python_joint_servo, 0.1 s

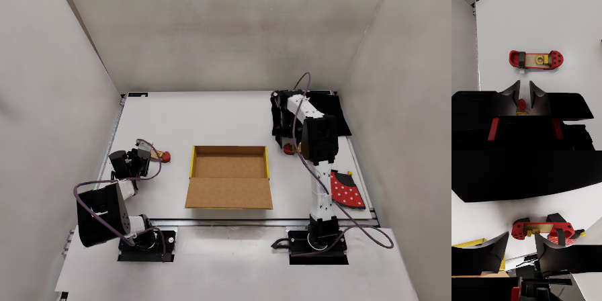R joints 9 136 115 -72 11 18, 409 -259 37, -3 -20 -98, -14 -97 21, 58. L joints 19 74 17 26 17 29, 314 374 58, 87 -2 -49, -18 -94 -28, 24. Camera -209 2 946, 54 2 -84, 1 -100 -2
right.servo_j([0.165, 2.382, 2.000, -1.262, 0.190, 0.320])
right.gripper.move(0.058)
left.servo_j([0.337, 1.291, 0.290, 0.447, 0.302, 0.507])
left.gripper.move(0.024)

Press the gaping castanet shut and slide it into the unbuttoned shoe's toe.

right.servo_j([0.176, 2.309, 1.970, -1.251, 0.191, 0.318])
